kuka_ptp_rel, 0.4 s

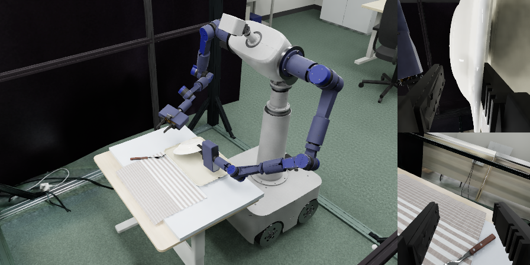R joints -55 66 65 -118 -18 22 21, 507 -195 188, 92 33 -20, 38 -89 25, 41. L joints 11 75 -7 -63 19 -37 41, 369 -34 97, 0 -99 -14, 0 14 -99, 23. Camera 1280 1293 1302, -47 -68 -56, -83 56 0

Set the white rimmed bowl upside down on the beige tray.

R: PTP_REL {A1 2.73, A2 5.26, A3 0.26, A4 -0.12, A5 3.54, A6 14.55, A7 -0.39}
R: GRIP(39.9)
L: PTP_REL {A1 -2.88, A2 -2.06, A3 3.36, A4 -3.86, A5 2.36, A6 5.03, A7 -5.07}
L: GRIP(47.8)
